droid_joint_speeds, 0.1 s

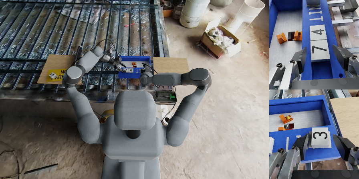R joints 50 60 -96 107 140 13 60, 630 -108 176, 76 -9 -65, -11 -99 0, 53. L joints -37 -61 93 -49 -75 -2 68, 638 79 158, 1 -71 -70, -100 -2 0, 52. Camera -197 8 1206, 51 -1 -86, 2 -100 3

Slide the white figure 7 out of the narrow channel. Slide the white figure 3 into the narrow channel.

[-0.05, 0.02, -0.02, -0.06, -0.02, 0.00, -0.04, 0.48, 0.03, -0.01, 0.00, -0.01, 0.00, -0.01, -0.05, 0.49]
